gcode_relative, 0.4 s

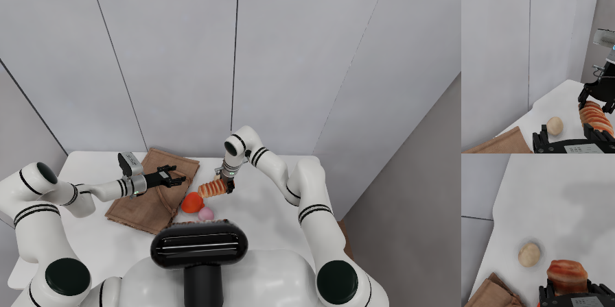R 457 -40 137, 18 11 -98, -91 -37 -21, 49. L 463 137 197, 55 -73 -41, -78 -62 7, 59. Camera -95 -26 1018, 62 -3 -78, -2 -100 3

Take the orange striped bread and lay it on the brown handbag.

T1 G91 G1 X-0.6 Y-0.6 Z-0.8 A0.0 B-0.1 C0.2 S42.5
T2 G91 G1 X-30.1 Y-53.4 Z-2.8 A18.7 B12.6 C-8.6 S59.4
